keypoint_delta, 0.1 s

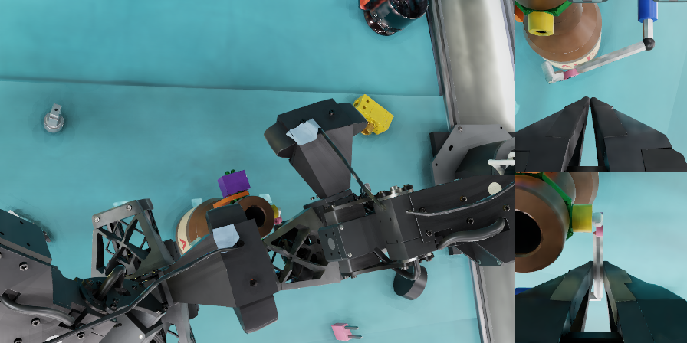R 260 555 62, 1 100 2, 93 -2 37, 4. L 145 569 34, 54 82 20, 36 0 -93, 0. Camera 696, 36 90 23, 93 -37 0

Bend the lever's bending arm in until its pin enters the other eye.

R500500500504500501496500498 L503499503501498501501498501
